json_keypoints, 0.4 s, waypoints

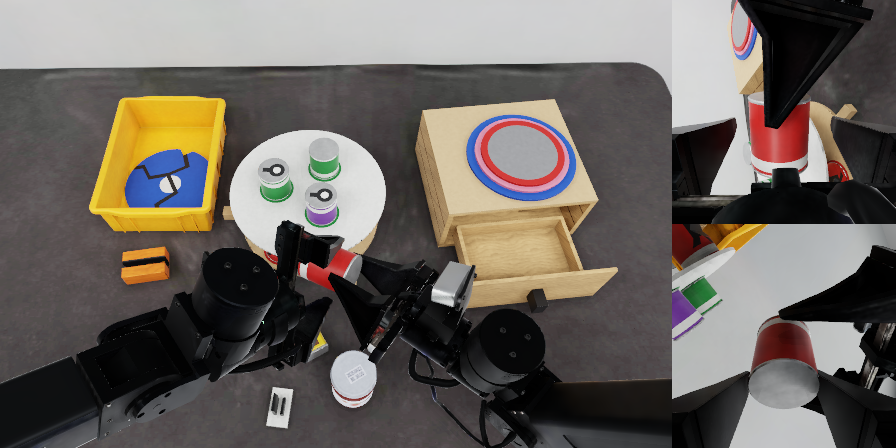R 263 -14 198, 58 81 9, -71 46 53, 49. L 262 4 196, 63 -58 -51, -52 18 -84, 77. Camera 6 -3 734, 51 0 -86, -1 -100 -1
{"right": {"points": [192.5, -111.2, 187.8, 287.2, -30.2, 180.0, 238.1, 1.4, 216.7]}, "left": {"points": [186.3, 73.7, 257.9, 236.7, 12.5, 155.6, 287.2, -4.8, 237.1]}}

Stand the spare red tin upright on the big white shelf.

{"right": {"points": [192.6, -111.4, 188.0, 271.6, -20.2, 191.7, 253.6, -8.6, 205.1]}, "left": {"points": [191.9, 68.9, 256.5, 253.1, 2.5, 172.7, 282.1, -6.5, 219.6]}}
